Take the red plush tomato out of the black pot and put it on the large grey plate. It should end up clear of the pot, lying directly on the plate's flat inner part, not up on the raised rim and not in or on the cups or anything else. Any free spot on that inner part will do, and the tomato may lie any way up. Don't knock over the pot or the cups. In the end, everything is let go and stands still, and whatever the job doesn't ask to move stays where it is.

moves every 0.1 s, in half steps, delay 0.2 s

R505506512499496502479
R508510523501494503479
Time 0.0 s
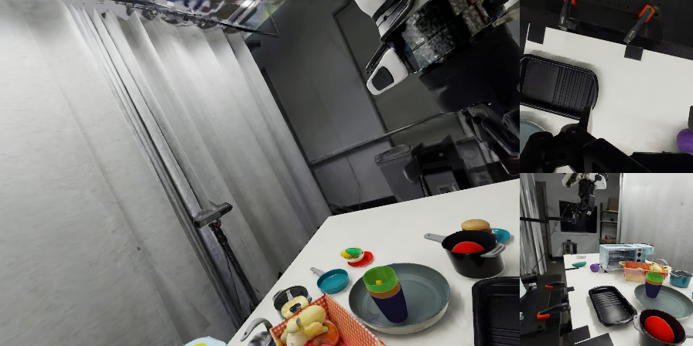C504 R562540314518598497457506410088e656450264

R517520550500490504482
R525528572500486504493
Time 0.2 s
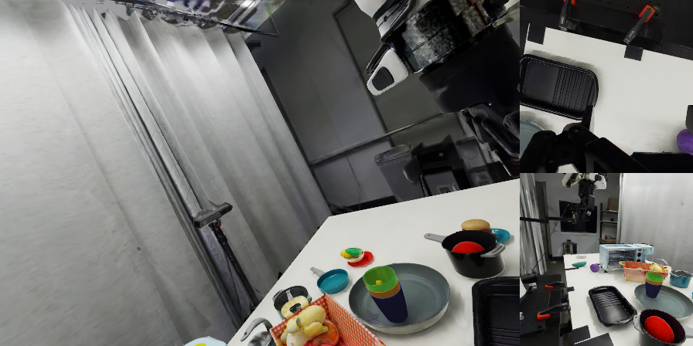C504 R563540314518598497457505410080e656450264

R537540601502484505500
R543550618501482507500
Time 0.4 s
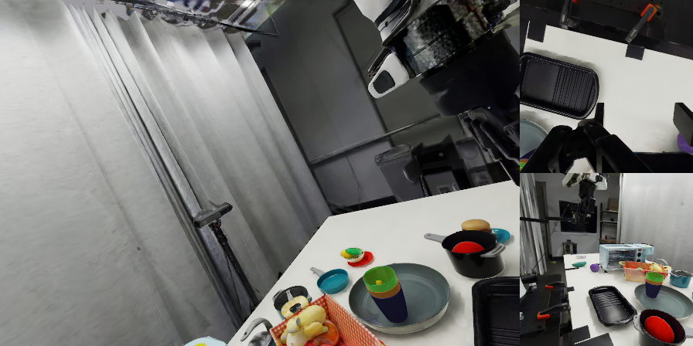C504 R563542316517598497458504409067e656450264

R548558630501480507500
R551562634502480505500
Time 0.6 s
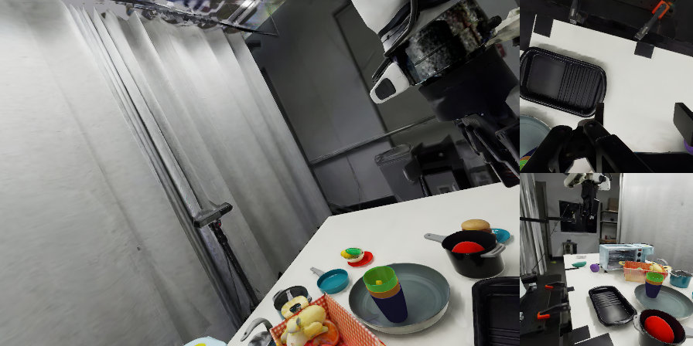C504 R566544323515599497461504408067e656449265

R548564635502480505500
R547564634502478505500
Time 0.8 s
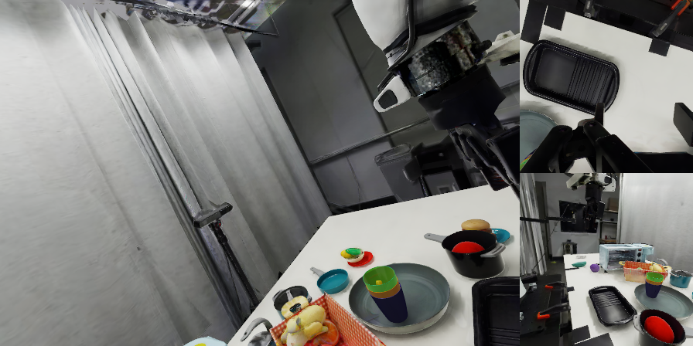C504 R569548333513599498464503407067e655449267

R547566634500478504500
R547568634500478504500
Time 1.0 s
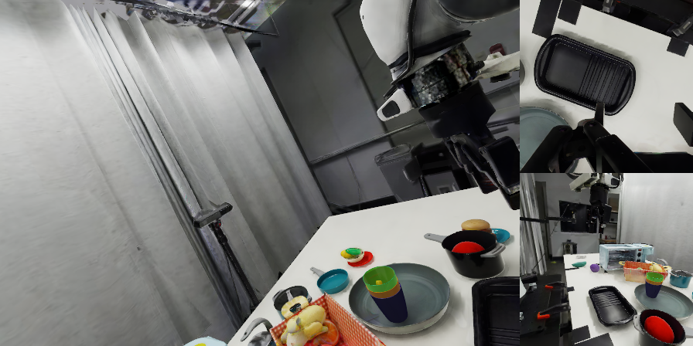C504 R573553342511599498468502405067e652448269

R547570636500478504500
R546570638502476505500
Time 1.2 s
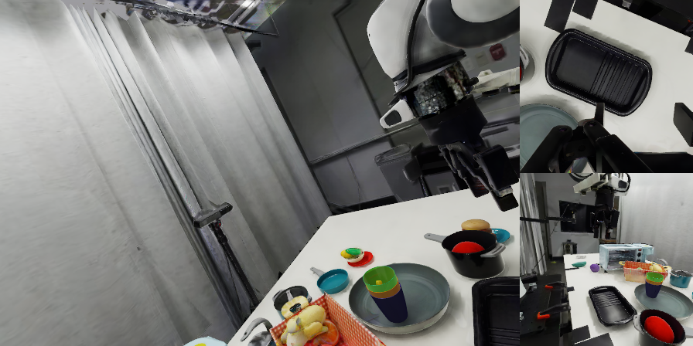C504 R577558351509600499472501404067e649447273

R544570639503476504500
R545570642503476504500
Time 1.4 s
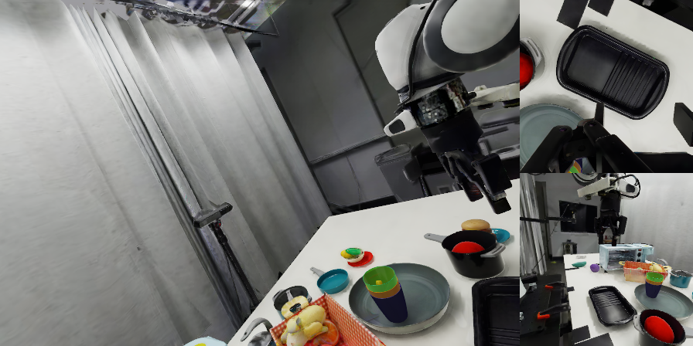C504 R580563360507600499476500403067e646446278

R543574641501478503500
R540578642501480503500
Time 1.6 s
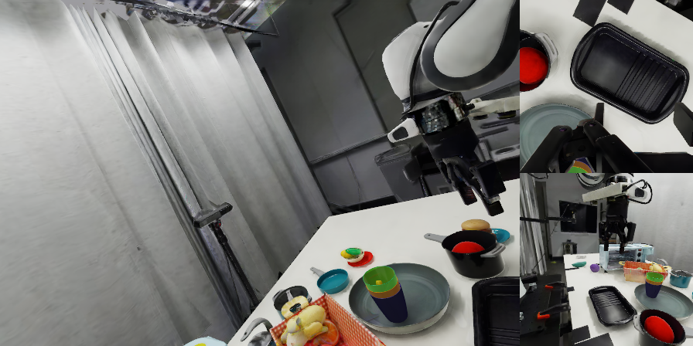C504 R584568369505600499481500402067e642446283

R537582640498482504500
R535586639498482504500
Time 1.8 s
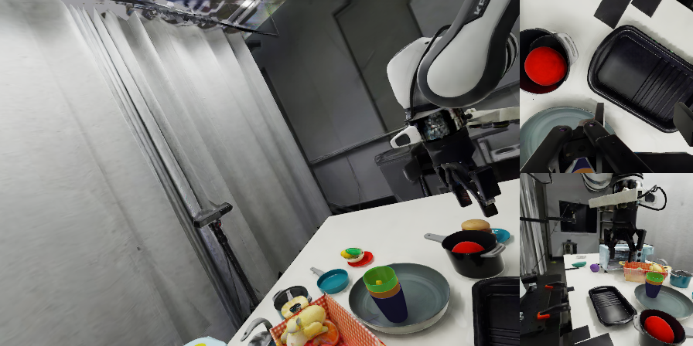C504 R588574378504600500486501401067e637446290

R532586631500482504500
R529584624501484503500
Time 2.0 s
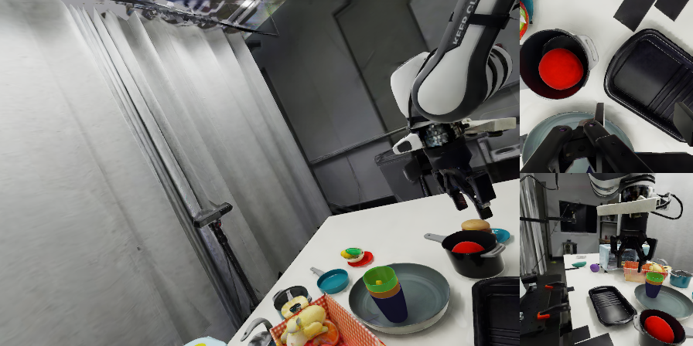C504 R591578384503600500489500401067e633447295

R525578611501486503500
R520570599501490503500
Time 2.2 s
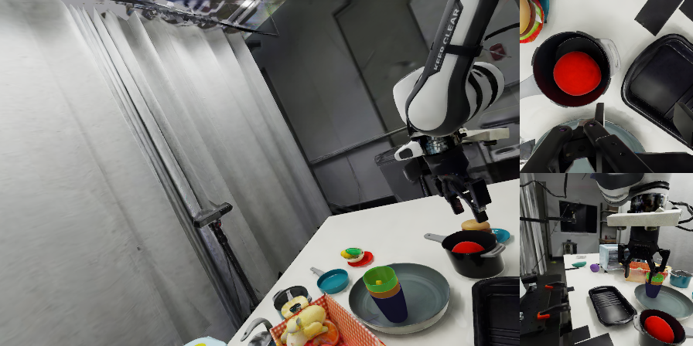C504 R594585395501600500493500400067e625450304

R514558584501492503500
R509550573
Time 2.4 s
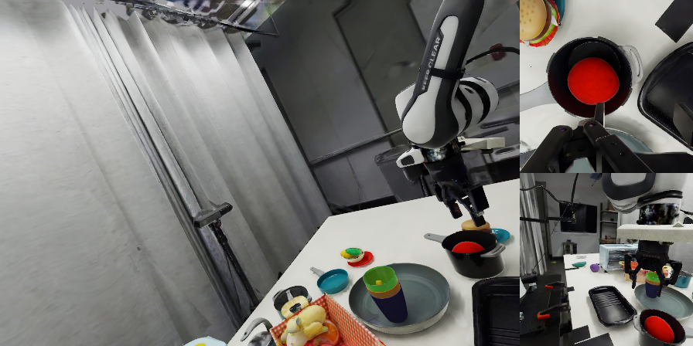C504 R597591401501600500496500400067e621454311

R503536558
R500526547
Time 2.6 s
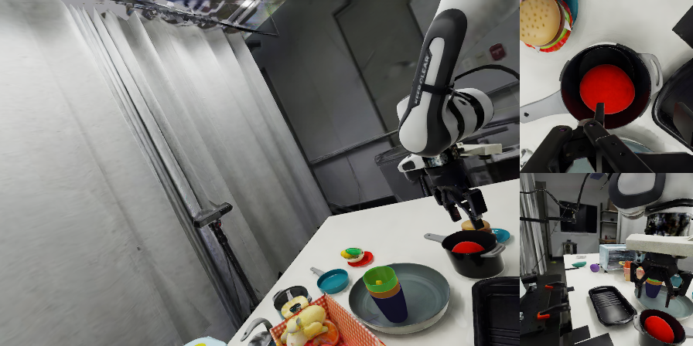C504 R599595406501600499497499400067e618457316

R496516534
R493508526
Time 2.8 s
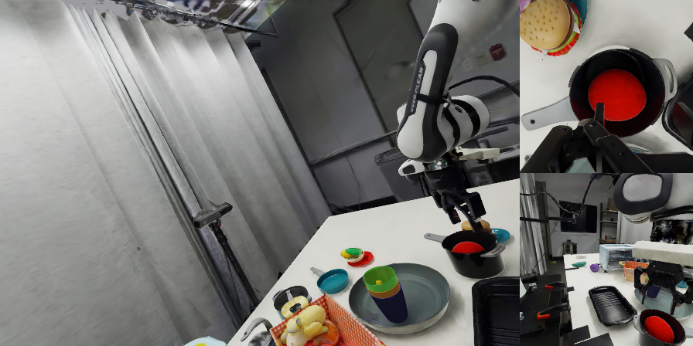C504 R600598409501600499497499400067e616459319

R491502520
R492500519
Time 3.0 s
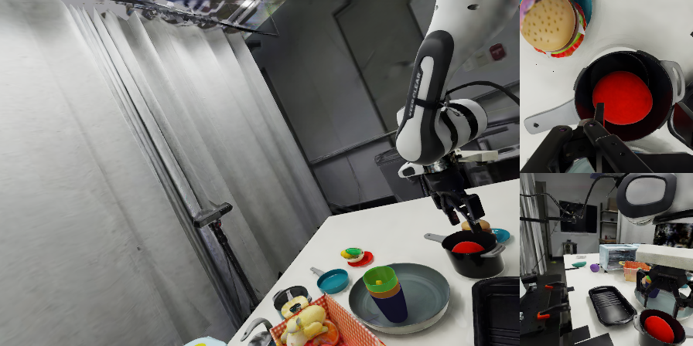C504 R600599410502600499498499400067e615460321

R493500517
R497500514
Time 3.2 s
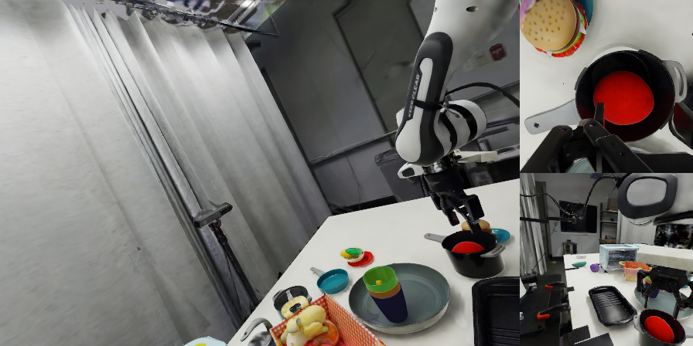C504 R600600411502600499498499400067e615460321

R499502511
R499502506
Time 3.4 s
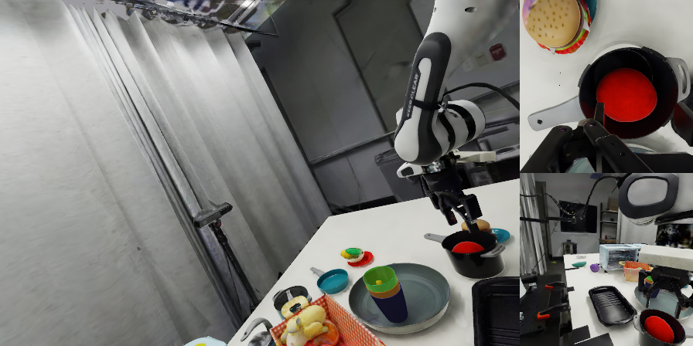C504 R599599412500600500498500400067e615460321

hold
hold
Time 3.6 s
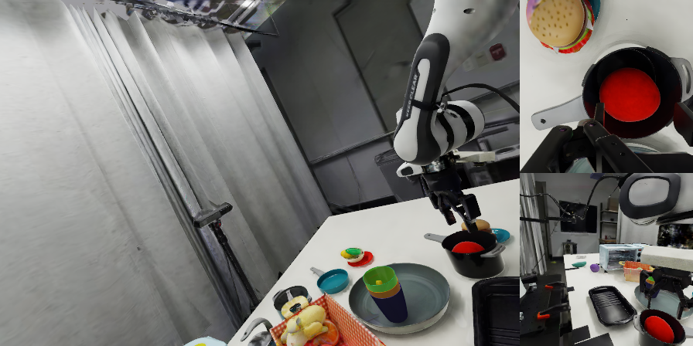C504 R599600413500600500499500400067e615461322

hold
hold
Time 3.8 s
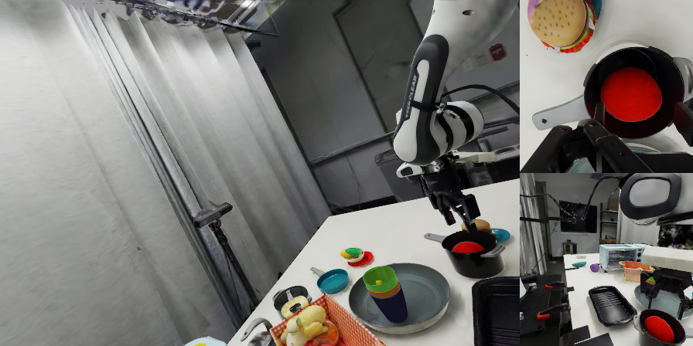C504 R599600413500600500499500400067e615461322

hold
R498510499
R496520500
R496532500
R496540500
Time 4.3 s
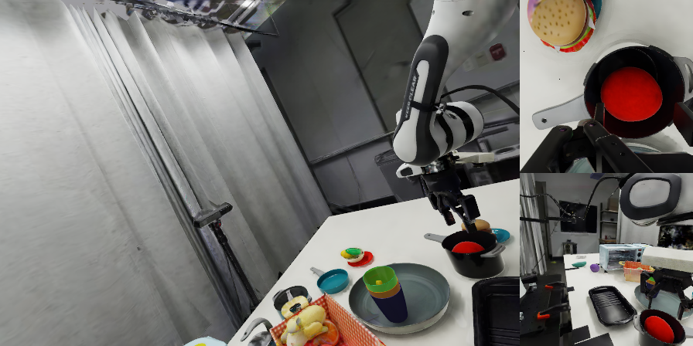C504 R599600413500600500499500400067e614461322

R499542502
R501542503
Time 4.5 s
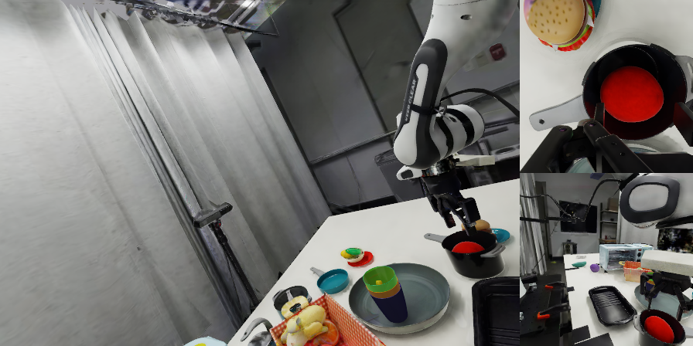C504 R598602413499600500499500400067e614462323

R501542503
R501540503
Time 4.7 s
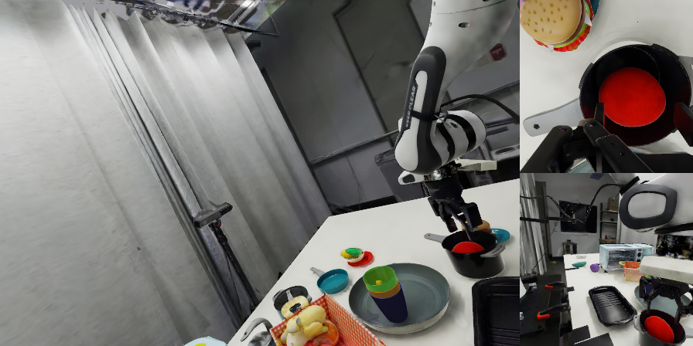C504 R598605413500600500499500400067e613463325

R500540504
R500540504
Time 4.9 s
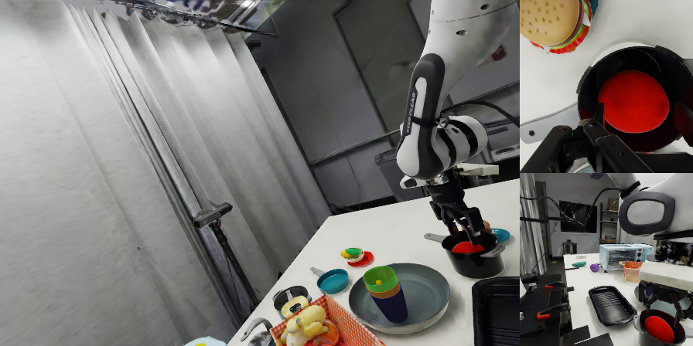C504 R598608412500600500499500400067e612465326

R500538504500500500506
R501538503500500500506
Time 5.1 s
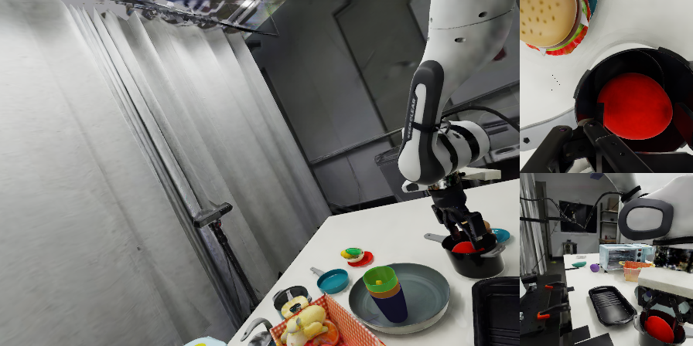C504 R598611412500600500499500400067e611466328

R501534503
R499530502
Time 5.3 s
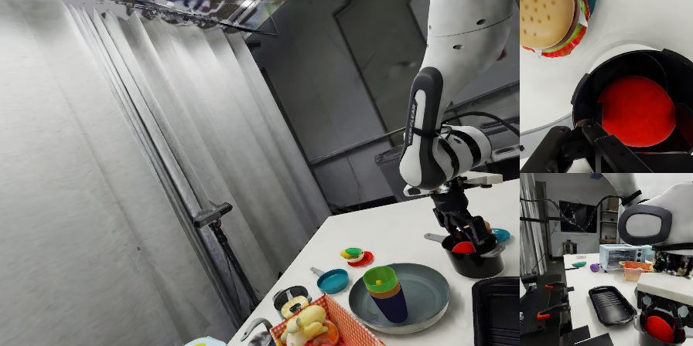C504 R598614412500600500499500400071e611468330

R498518504
R498510504
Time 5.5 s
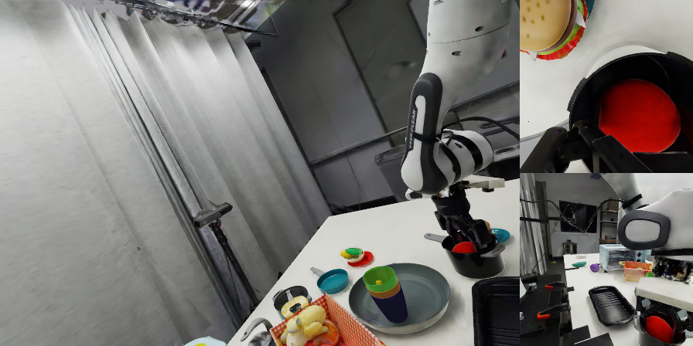C504 R599617412500600500498500400073e610469331

R498502504
hold
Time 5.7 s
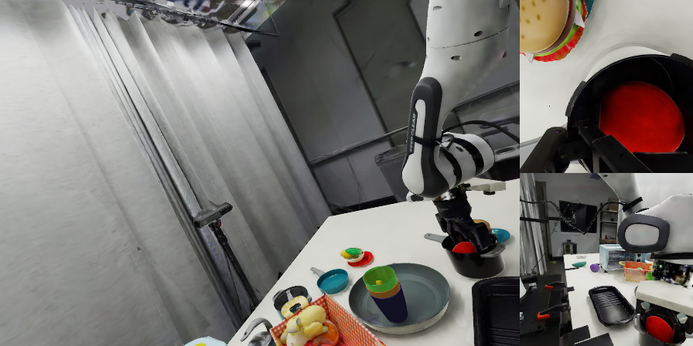C504 R599619412500600500498500400073e610470332

hold
hold
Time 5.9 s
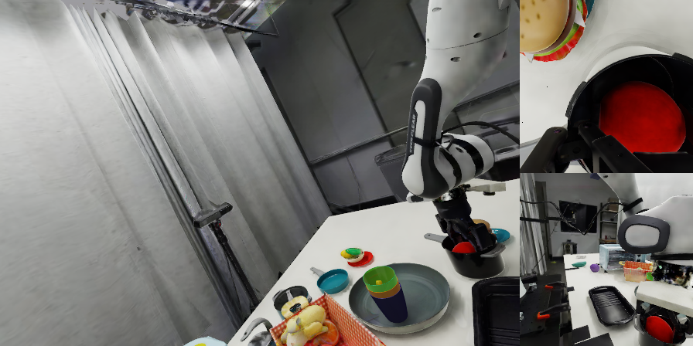C504 R598619413500600500498500400073e610471332

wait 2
R500500500500500500460
R501500498500500500460
R501500498500500500460
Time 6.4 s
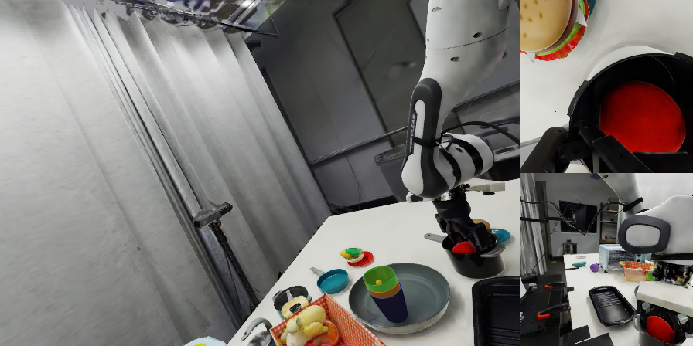C504 R598619413500600500499500400073e610471332

R501500498500500500460
R501500498500500500460
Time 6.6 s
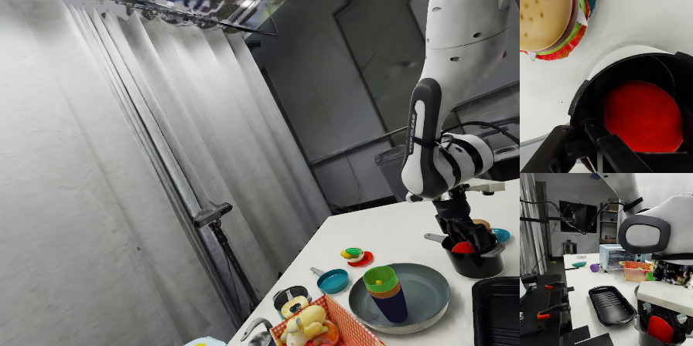C504 R598619413500600500499500400065e610471332

R501500498500500500460
hold
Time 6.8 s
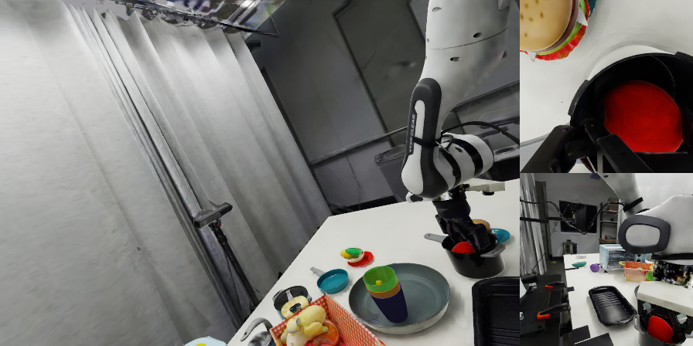C504 R598619413500600500499500400065e610471332

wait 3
R505494496
R507486495
R512474490
R515462485
R515444481
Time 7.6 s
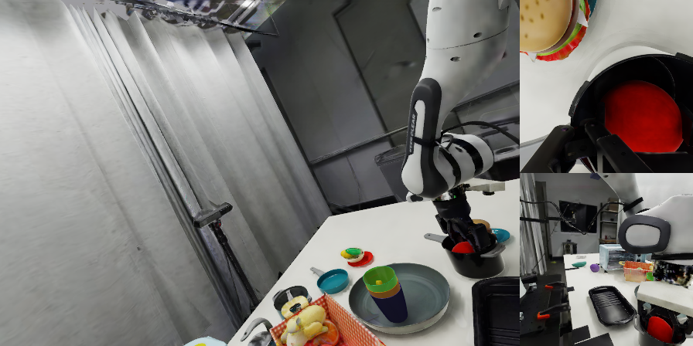C504 R599619413500600500499500400065e610470332

R517428477
R513408475
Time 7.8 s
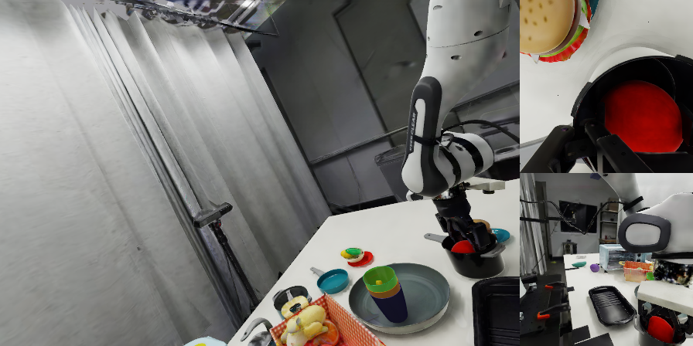C504 R599617413499600500498500400065e610470332

R511394474
R510380473496498495490
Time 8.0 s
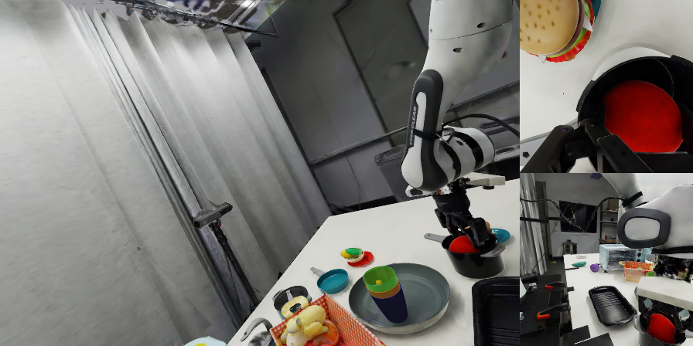C504 R600614414498600502498502400065e612468330

R508372472496500495490
R507404470496502495490
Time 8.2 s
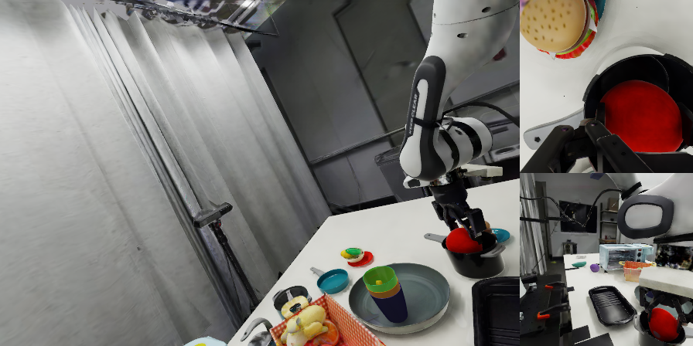C504 R600607414498600502499502400065e614464326

R508438468496504495490
R511472467495504493490
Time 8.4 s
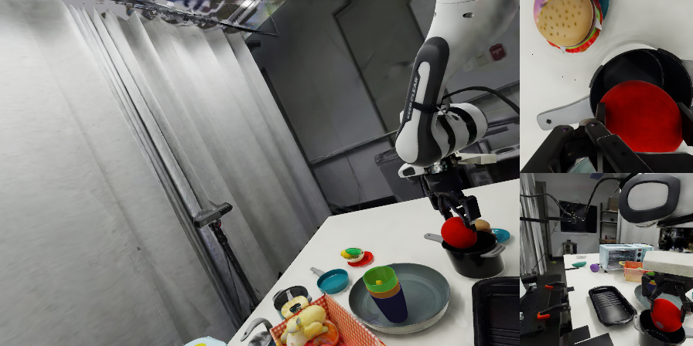C504 R600601414498600502500502400065e615461323

R513490471495504493490
R511494474495504493490
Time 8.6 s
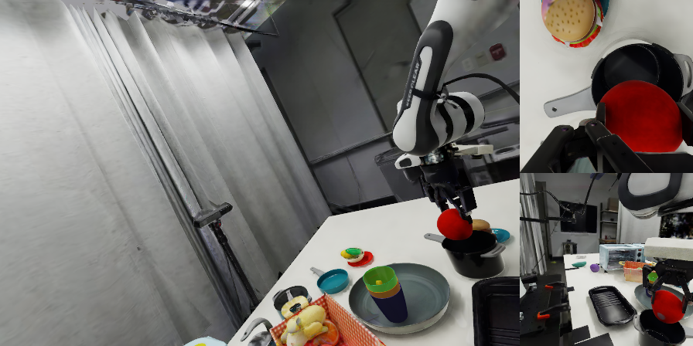C504 R599595414497600502501502400065e618459320

R511492479495504493490
R507490483497504494490
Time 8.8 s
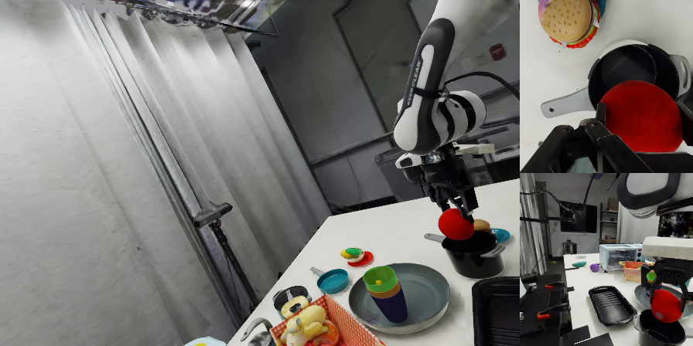C504 R600594413497600502501502400065e618458319

R504488488
R501490494
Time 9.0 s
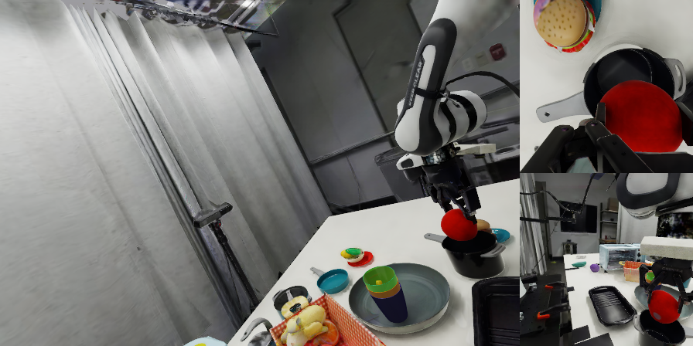C504 R600595412499600500500500400065e618458319

R502494496
hold
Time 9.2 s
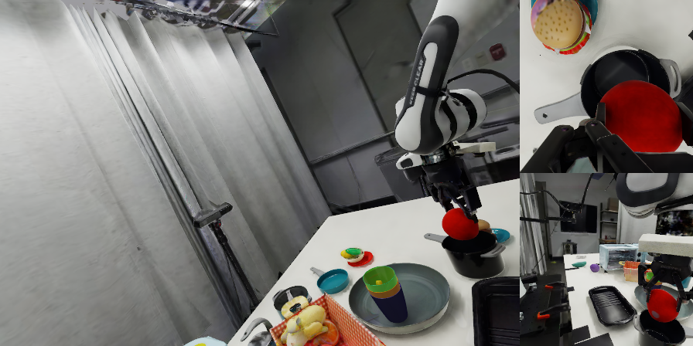C504 R601594411500600500500500400065e618458318

hold
hold
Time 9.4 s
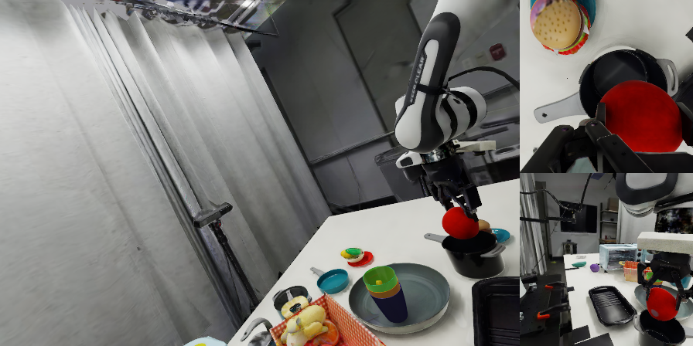C504 R601593410500600500499500400065e618457317

hold
R498502504
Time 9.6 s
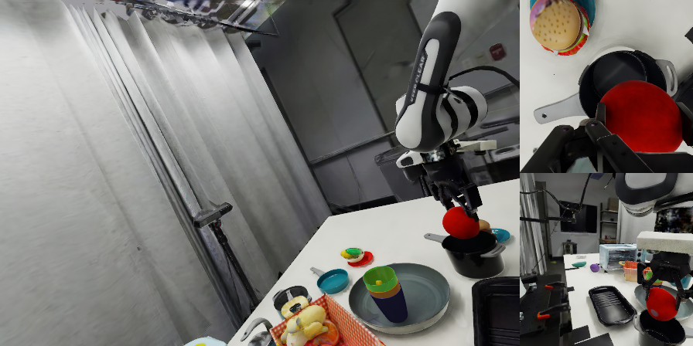C504 R601593410500600500499500400065e619457317

R498502504
R498502504
R498502504
R498502504
R498502504
R498502504
R498502504
R498502504
R498502504
hold
R481502506
R463502510
R435502515
R416504521
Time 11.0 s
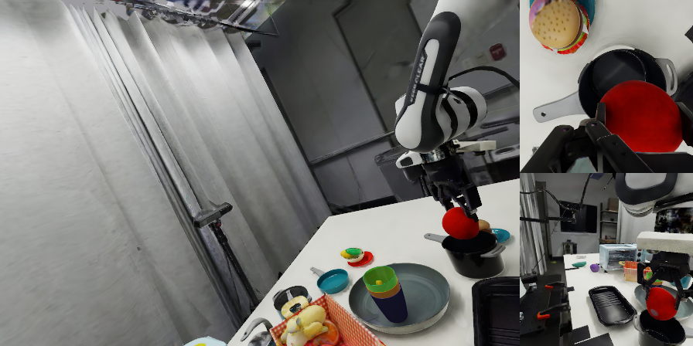C504 R600593410500600500499500400065e618457317

R426504520
R423506520
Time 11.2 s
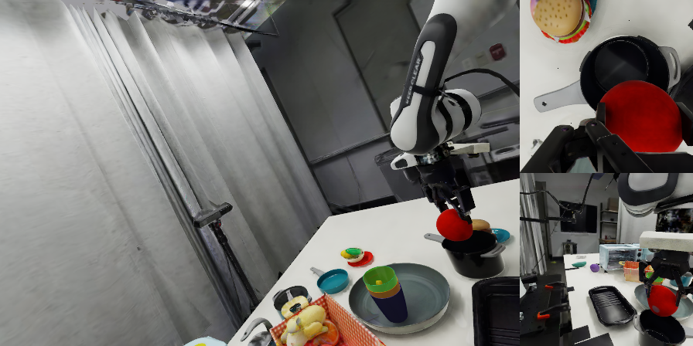C504 R597593411500600500499500400065e618457317

R422506522
R414504525
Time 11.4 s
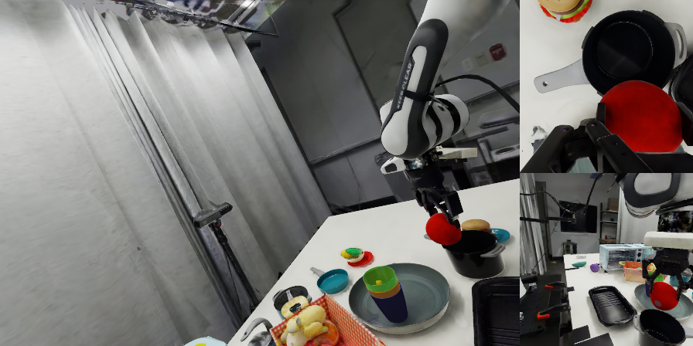C504 R589593412500600501500501400065e615459318

R407504525
R404504526
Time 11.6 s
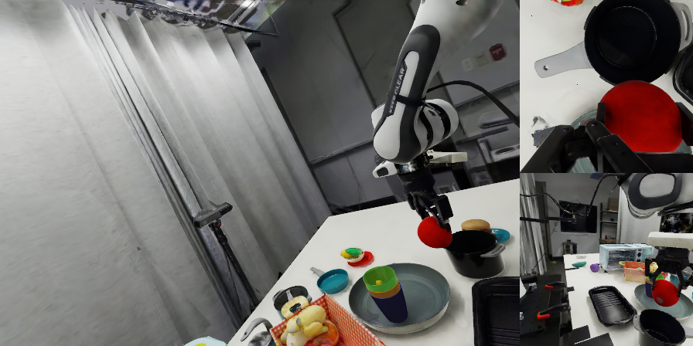C504 R583593413500600501500501400065e612460319

R404506526
R406516527
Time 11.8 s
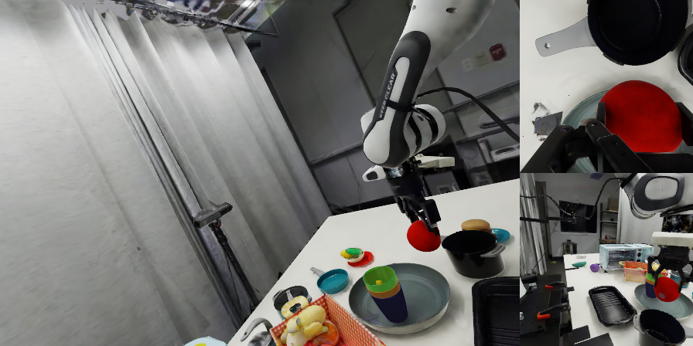C504 R576593414500600501500501400065e610462321

R408528528
R411536527
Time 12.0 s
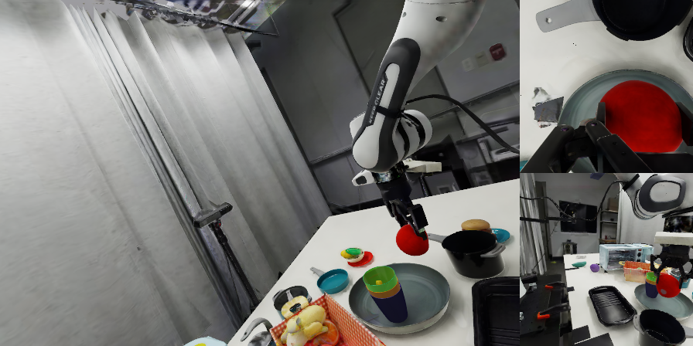C504 R568593415500600501500501400065e607464322

R430560524
R448576520
